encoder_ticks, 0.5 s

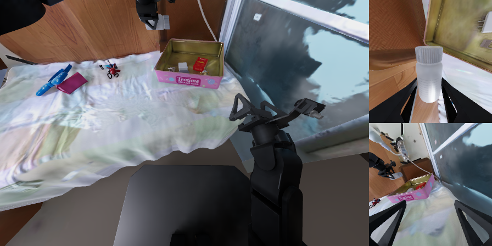R joints 18 -1 10 -143 -9 -15 31, 432 -175 92, 100 2 3, 3 -95 -32, 99. L joints 100 -19 -94 44 48 -50 -50, 804 163 170, 57 2 -82, -82 -8 -57, 47. Torso joints 289. Base. Camera 216 24 326, 51 1 -86, 1 -100 0
2249,2040,2161,424,1951,1881,2400,99,3183,1835,982,2552,2593,1484,1476,47,289,0,0,2048

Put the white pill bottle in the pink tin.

2249,2040,2161,424,1951,1881,2400,99,3091,2006,1020,2437,2529,1566,1490,41,289,0,0,2046
